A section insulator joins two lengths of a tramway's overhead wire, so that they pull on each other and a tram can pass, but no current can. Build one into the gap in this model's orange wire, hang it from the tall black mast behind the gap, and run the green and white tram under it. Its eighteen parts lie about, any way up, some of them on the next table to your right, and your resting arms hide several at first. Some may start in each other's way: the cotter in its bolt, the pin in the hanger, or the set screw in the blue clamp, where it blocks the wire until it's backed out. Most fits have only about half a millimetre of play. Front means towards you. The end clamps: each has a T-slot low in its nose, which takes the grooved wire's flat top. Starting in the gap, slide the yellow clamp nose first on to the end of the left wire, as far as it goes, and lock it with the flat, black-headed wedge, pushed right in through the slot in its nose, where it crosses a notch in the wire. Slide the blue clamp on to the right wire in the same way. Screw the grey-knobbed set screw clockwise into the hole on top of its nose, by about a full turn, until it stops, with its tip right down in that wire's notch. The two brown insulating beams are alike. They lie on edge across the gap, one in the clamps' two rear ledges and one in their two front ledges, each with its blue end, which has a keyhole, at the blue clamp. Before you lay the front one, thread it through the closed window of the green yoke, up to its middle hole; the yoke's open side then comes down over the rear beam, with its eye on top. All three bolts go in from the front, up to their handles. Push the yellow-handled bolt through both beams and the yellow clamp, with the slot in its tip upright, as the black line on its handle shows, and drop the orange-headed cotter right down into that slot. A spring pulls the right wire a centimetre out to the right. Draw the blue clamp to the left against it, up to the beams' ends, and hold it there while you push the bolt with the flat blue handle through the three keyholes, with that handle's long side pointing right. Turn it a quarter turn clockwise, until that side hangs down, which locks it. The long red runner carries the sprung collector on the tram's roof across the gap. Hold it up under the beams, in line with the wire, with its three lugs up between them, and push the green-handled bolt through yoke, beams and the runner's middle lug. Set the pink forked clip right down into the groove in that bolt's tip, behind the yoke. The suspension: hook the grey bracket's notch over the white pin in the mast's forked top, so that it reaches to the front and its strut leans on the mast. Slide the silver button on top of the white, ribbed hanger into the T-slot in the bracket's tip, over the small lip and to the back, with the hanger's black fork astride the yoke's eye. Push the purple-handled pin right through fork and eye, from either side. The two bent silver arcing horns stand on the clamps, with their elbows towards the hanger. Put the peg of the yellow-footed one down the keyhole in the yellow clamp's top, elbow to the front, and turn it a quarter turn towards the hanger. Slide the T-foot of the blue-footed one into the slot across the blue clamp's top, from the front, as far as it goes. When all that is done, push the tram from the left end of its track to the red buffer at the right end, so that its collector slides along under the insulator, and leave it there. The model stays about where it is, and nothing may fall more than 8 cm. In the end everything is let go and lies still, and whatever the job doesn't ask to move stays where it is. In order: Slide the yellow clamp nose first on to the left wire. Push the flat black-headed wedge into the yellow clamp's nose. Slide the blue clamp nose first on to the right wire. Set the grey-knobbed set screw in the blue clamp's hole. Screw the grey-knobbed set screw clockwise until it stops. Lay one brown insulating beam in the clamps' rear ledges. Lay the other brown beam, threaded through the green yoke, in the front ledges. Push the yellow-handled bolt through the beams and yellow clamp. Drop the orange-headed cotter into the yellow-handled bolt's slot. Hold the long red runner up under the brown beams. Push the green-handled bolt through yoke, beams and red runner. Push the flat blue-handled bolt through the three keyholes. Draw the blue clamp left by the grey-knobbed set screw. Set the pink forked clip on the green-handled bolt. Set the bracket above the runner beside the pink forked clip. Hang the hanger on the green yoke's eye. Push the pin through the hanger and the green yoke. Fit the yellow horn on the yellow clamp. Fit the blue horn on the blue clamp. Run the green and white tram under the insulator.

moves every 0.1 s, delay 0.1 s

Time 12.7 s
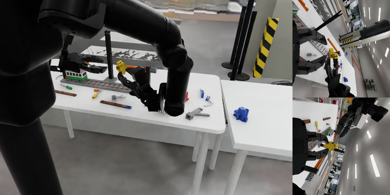C531 R469595481447480583584474547022e516546398 L455586477577530556548530418045e323567421

R478498509504502510490
R484500507503502507490
R495500504501502504490e490513494
R498501501e498506493
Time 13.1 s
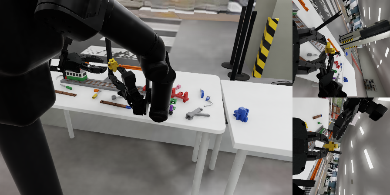C531 R461594484451471582587480545022e507555399 L455586477577530556548530418045e323567421

R503501500
hold
hold
hold
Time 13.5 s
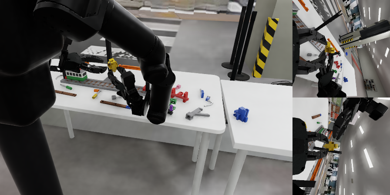C531 R462594484452471583588481544022e507556398 L455586477577530556548530418045e323567421

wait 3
L506502505501500501500
L511503508503500501500
L509502506
L507503504
L508502505500501501500
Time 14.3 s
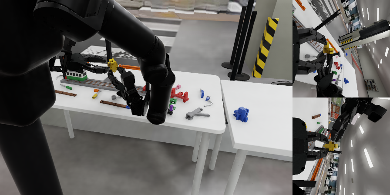C531 R462594484452471583588481544022e506556398 L458587480577529557548532418045e326567422

L508501504
L505502503
L505503502
L506502503
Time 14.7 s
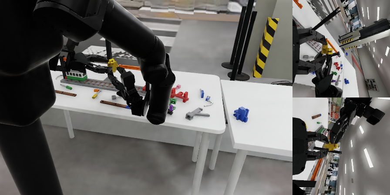C531 R462594484452471583588481544022e506556398 L460588481577530556547533418045e329567424

L507501503
L505501502
L503501500500500500460
L502500500501500500460
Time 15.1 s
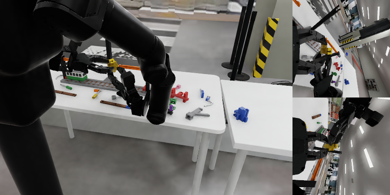C531 R462594484452471583588481544022e506556398 L462589483577530557547533418038e330568424

L501499499500500500464
L500499500500500500474
L500499500500500500474
L501499500500500499474
hold
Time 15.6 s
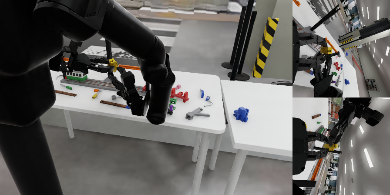C531 R462594484452471583588481544022e506556398 L462589482577530557547533418027e330568424

hold
hold
hold
R500500500500499500517
R500500500500499500517
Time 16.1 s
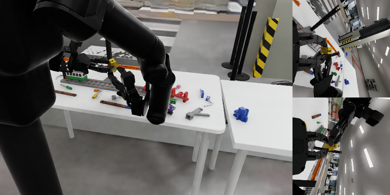C531 R462594484452470583588482544022e506556398 L462589482577529557547533418027e330568424

R499501500500500499514
R501500501500501500508
R503498502
R502499501
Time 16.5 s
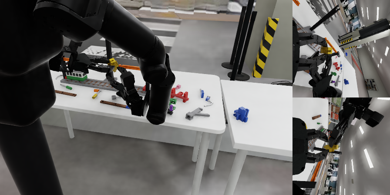C531 R462594484452470583588482544037e506556398 L463588482577529557547533418027e330568424

hold
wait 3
R504503493
R509505487
R512506485
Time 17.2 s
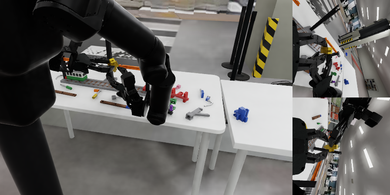C531 R463595481451470582587481545038e506557396 L462588482577529557547533418027e330568424

R510505487
R507504490
R506503492e501506487
R505502495e502505487
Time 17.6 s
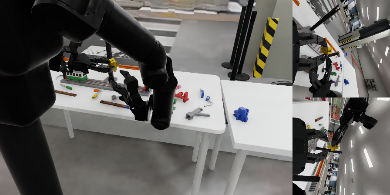C531 R465596476451471582587481545038e507558393 L462588482577529557547533418027e330568424

R507502496
R505501495
R504502494
R505502494
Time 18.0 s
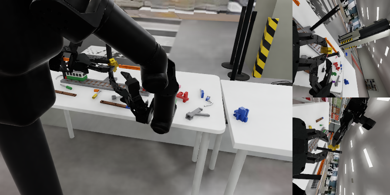C531 R467597474452471583588481545038e507560390 L462589482577529557547533418027e330568424

R503502496
R502501498
hold
hold
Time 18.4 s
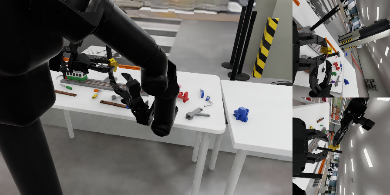C531 R468598473452471583588481544038e508560388 L462589482577529557547533418027e330568424

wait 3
R498504509498502500500 L495501507498497500490
R496509518495505500500 L491502514497493499490
R488516530490508501500 L485502524495488498490
R485521540487511502500 L480505530492484497490
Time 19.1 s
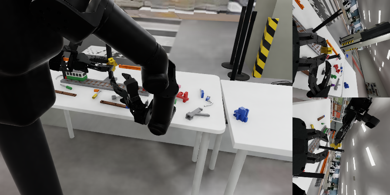C531 R467602481460478589591485538038e508559391 L459590488572531562555529422027e332569422

R480524547485512503500e499494513 L475505538491481496490
R478526552483513503500e493497517 L473506541490479496490
R479523552484513503500 L471507543489478496490
R479520551485513503500 L471506543489478495490
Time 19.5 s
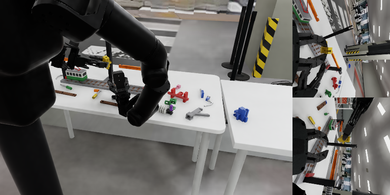C531 R461615502479500598598495521038e505557397 L448592504553538576577515438027e339572418

R483517543487511502500 L471506542490479496490
R484513536490509502500 L473507540491480496490
R491509526494507501500 L478505533492483497490e516496511
R493505518496504500500 L482503528493486497490e510493516
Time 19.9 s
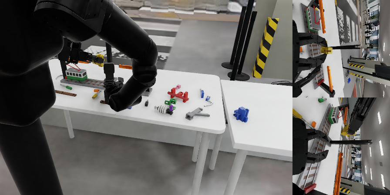C531 R455622516492515599600500508038e499557405 L437596518533547582592503462027e348574418

R500503510497502500500 L487498523497491498490
R500498505 L492499515498494499490
R499499501 L497499507499496499490
L500498503e497497507
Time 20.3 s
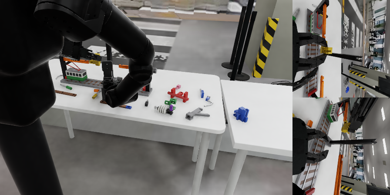C531 R455623519494518598600500506038e497557407 L433596525525550583596500471027e351572422

L500498501e495497507
L500498502
L502498500
L502498500
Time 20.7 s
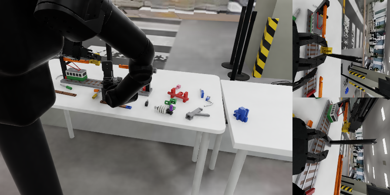C531 R455623519494518598600500506038e497557407 L433596525524550583596500472027e350572423

L502499500
hold
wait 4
Le490494511
Le481488521
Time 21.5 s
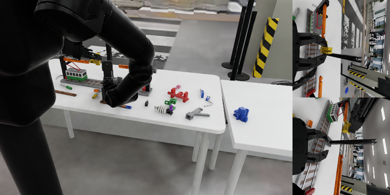C531 R455623519494518598600500506038e497557407 L434596525525550583596499472027e348570425

L498499502e479484525
Le480481527
L497501500
L495503501
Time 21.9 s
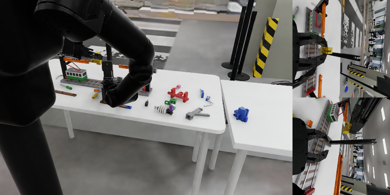C531 R455623519494518598600500506038e497557407 L435595525526548584596500470027e343567431

L495505500
L495503501
L497502500
hold
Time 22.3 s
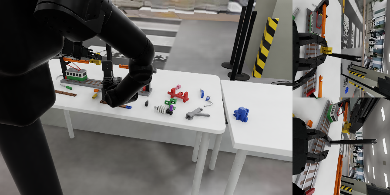C531 R455623519494518598600500506038e497557407 L434596525525549583596500471027e342565433

hold
hold
hold
hold
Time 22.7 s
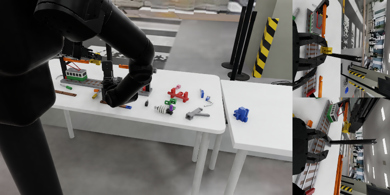C531 R455623519494518598600500506038e497557407 L434596525525549583596500472027e341565433

hold
L497499500
L495499499500501499490
L494498499
L495499499
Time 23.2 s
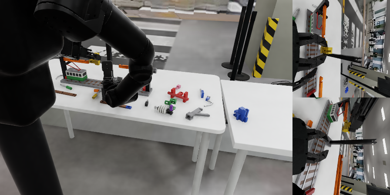C531 R455623519494518598600500506038e497557407 L432596525525549583596500471027e340565433

L497499499
L497500500
L497500500
L497500501
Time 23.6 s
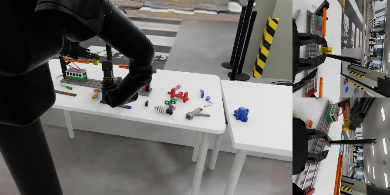C531 R455623519494518598600500506038e497557407 L430596525526549583596499471027e338564433

L498500501
L497500501
L497499500
L496499500
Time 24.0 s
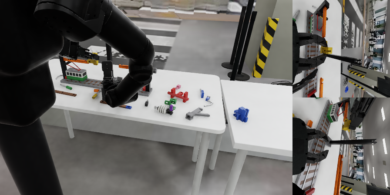C531 R455623519494518598600500506038e497557407 L430596525526549583596499470027e337564433

L496500500
L497500499
L498500500
L498500501
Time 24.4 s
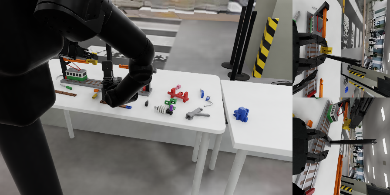C531 R455623519494518598600500506038e497557407 L429595526526549583596499471027e337564433

hold
hold
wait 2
L498500500
L496500501
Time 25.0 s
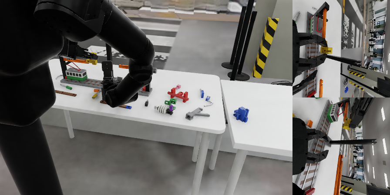C531 R455623519494518598600500506038e497557407 L428595526526549583596499471027e336564433

L495500501
L495500501
L495500501
L495500501
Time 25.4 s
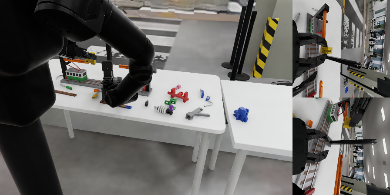C531 R455623519494518598600500506038e497557407 L426595527526549583596499471027e334564432

L495500501
L495500501
L495500501
L496500501
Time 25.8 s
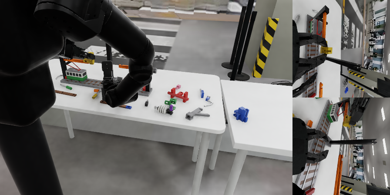C531 R455623519494518598600500506038e497557407 L424595527526549583596499471027e333563432

L496500501
L496500501
L498500500
L498500500
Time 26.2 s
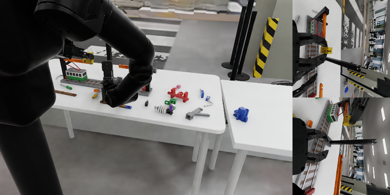C531 R455623519494518598600500506038e498556406 L423595527526549583596499470027e332563432

L498500501
L498500501
L498500500
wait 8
R502498494500496496491 L498500501500499500514
R505497488500491492491 L498500501500499500510
R513497480500484487493 L499500500500499500508
R514497475500478484500
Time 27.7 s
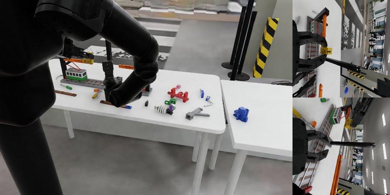C531 R456622514482518597597489520030e505551405 L422595528525549583596499471035e331563432

R519497472499474480500 L499496493
R520496471499472478500 L497492486
R523495472500472478500 L494490481
R522497473500472478500 L492489478501501500500
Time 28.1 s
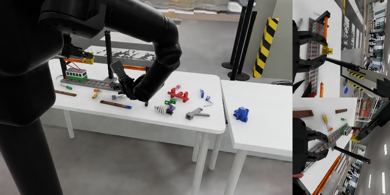C531 R462621501451530582573463557029e519538402 L420593523525549583596499472036e327563430

R523498476500472478500 L480491480502503499500
R525497479500472478500 L469494482503504498500
R526496481500472478500 L453496484506504498500
R526497482501472477500 L446497481507505498500
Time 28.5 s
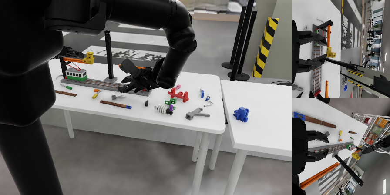C531 R470621489433550555527447580029e524527402 L408589516531543585594498467036e312558422

R526498484501472478500 L439500478506505498500
R525498485500472478500 L439499478506505498500
R525499488501472478500 L442500479506505498500
R525499489501472478500 L446501480506505498500
